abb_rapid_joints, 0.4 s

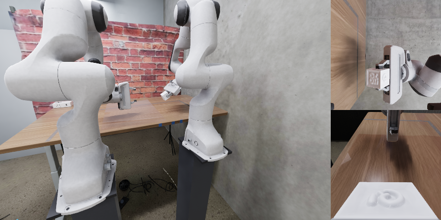R joints -16 15 -3 -132 54 114 -101, 467 -273 149, 0 76 -65, 100 0 0, 51. L joints -7 30 -1 -126 -98 94 111, 492 -23 167, 1 -100 -1, 1 -1 100, 76. Camera -458 138 382, 86 -38 -34, -40 -92 0
T_ROB_R: MoveAbsJ [-15.6,15.1,-2.5,-132.3,53.7,114.3,-101.1], vmax, fine, tool0;
T_ROB_R: g_MoveTo 50.5;
T_ROB_L: MoveAbsJ [-7.1,30.2,-1.1,-126.2,-97.5,94.2,111.2], vmax, fine, tool0;
T_ROB_L: g_MoveTo 76.0;

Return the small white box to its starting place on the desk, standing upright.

T_ROB_R: MoveAbsJ [-15.3,9.0,-6.5,-139.5,40.6,126.8,-97.9], vmax, fine, tool0;
T_ROB_R: g_MoveTo 45.3;
T_ROB_L: MoveAbsJ [-7.5,30.1,-0.2,-126.5,-96.9,93.2,111.6], vmax, fine, tool0;
T_ROB_L: g_MoveTo 77.8;
